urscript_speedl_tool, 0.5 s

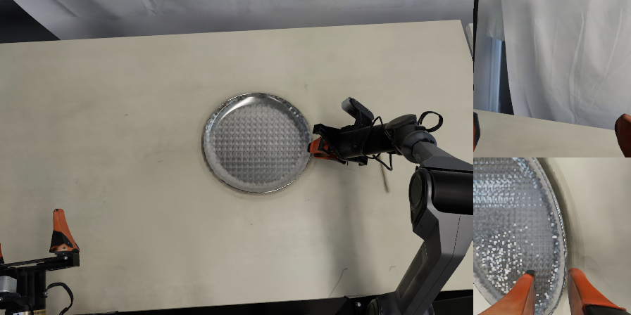R 185 935 384, -61 77 17, 74 64 -21, 25. L -339 700 160, -13 -10 99, 99 -11 12, 100. Camera 982, 0 93 36, 100 0 0

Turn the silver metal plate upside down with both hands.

speedl(in_tool([-0.001, -0.010, 0.031, -0.01, 0.00, -0.01]), a=5) # right
rq_move(188) # right
speedl(in_tool([0.000, 0.000, 0.000, 0.00, 0.00, 0.00]), a=5) # left
rq_move(0) # left
